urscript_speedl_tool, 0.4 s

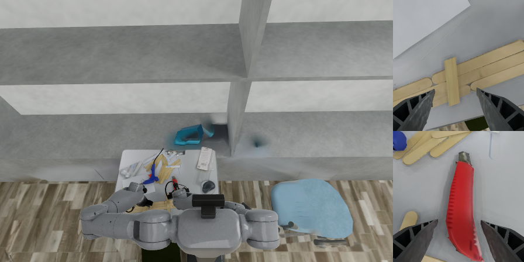R -166 1482 492, -17 87 47, 94 0 33, 52. L -367 1463 396, 1 100 1, 97 0 -26, 51. Camera 1510, -2 84 55, 100 3 0

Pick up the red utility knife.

speedl(in_tool([0.000, 0.003, 0.030, -0.01, 0.00, 0.00]), a=5) # right
rq_move(217) # right
speedl(in_tool([0.050, 0.033, -0.054, -0.03, 0.19, 0.52]), a=5) # left
rq_move(94) # left
